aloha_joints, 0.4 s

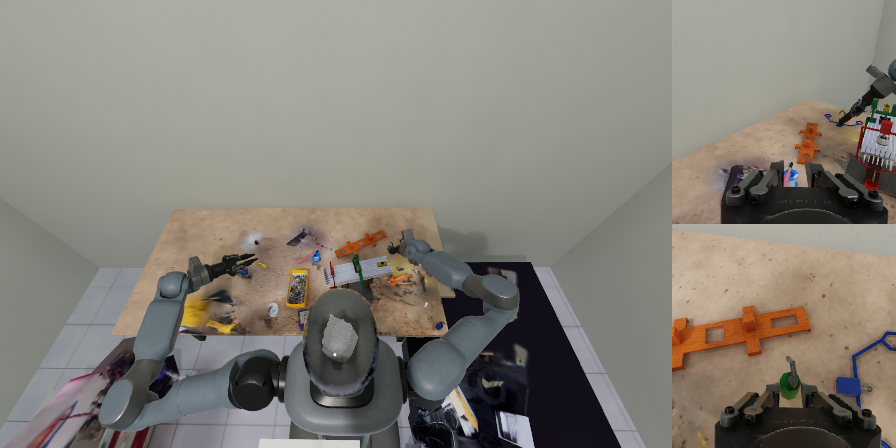R joints 18 39 -72 80 102 -27 14, 660 -244 59, 55 23 -80, 27 -96 -8, 22. L joints 98 -16 -68 -95 -61 10 58, 468 362 294, 59 -73 -35, -78 -63 0, 24. Camera -122 -9 1254, 62 3 -78, 1 -100 -3
[1.714, -0.282, -1.178, -1.651, -1.059, 0.170, 1.006, 0.23, 0.313, 0.685, -1.260, 1.398, 1.773, -0.472, 0.240, 0.22]

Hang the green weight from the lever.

[1.714, -0.282, -1.178, -1.651, -1.059, 0.170, 1.006, 0.24, 0.416, 0.477, -1.335, 1.513, 1.512, -0.586, -0.273, 0.00]
